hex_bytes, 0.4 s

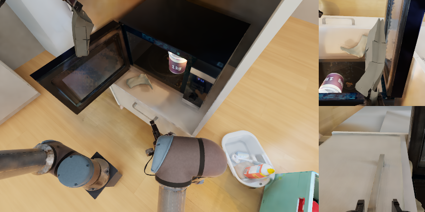R -36 820 317, -34 17 93, -10 -99 14, 38. L -250 249 479, 28 88 38, -80 -1 59, 9. Camera 1094, 0 88 47, 100 0 0

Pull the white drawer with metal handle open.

7F77FE94B8077FC8019A7800800800800800800FF7
